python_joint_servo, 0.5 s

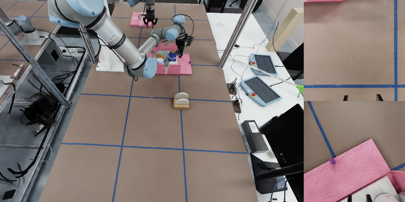R joints 38 -33 73 -88 105 89, 602 -39 129, 18 -4 -98, -44 -89 -5, 27. L joints -34 -90 -127 -94 -113 24, 320 360 143, -1 0 -100, -100 -1 1, 49. Camera 401 -1120 1004, -2 56 -83, 100 4 0
right.servo_j([0.671, -0.574, 1.268, -1.539, 1.825, 1.546])
right.gripper.move(0.027)
left.servo_j([-0.595, -1.569, -2.212, -1.645, -1.968, 0.426])
left.gripper.move(0.049)

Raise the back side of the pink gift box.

right.servo_j([0.716, -0.414, 0.914, -1.273, 1.812, 1.058])
left.servo_j([-0.660, -1.042, -2.155, -2.207, -2.009, 0.494])
